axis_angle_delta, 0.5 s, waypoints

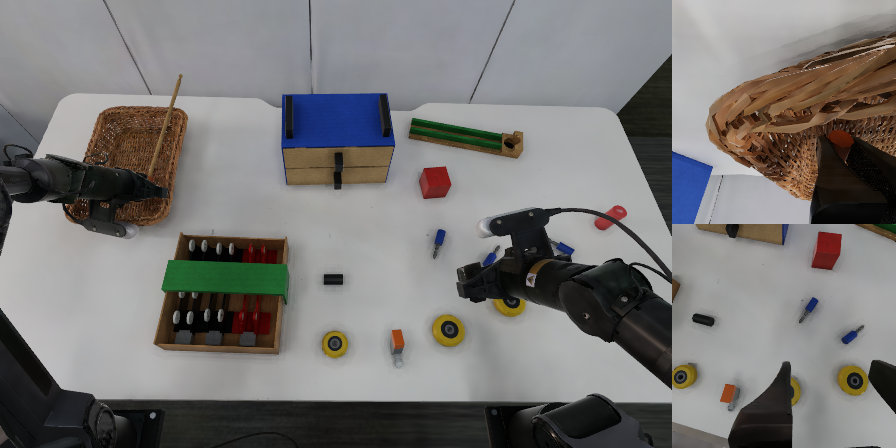R 226 -250 166, 48 12 -87, 25 -97 0, 75. L 457 370 44, 50 -13 -86, 22 97 -2, 17. Camera 0 10 733, 47 -4 -88, -2 -100 3

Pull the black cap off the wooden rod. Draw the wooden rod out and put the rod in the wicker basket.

right position: 0.0 0.0 0.0; rotation: -0.21 0.98 -0.01 0.1; gripper: 7.5
left position: 0.3 -0.2 -0.2; rotation: -0.37 -0.93 -0.06 0.5; gripper: 0.0
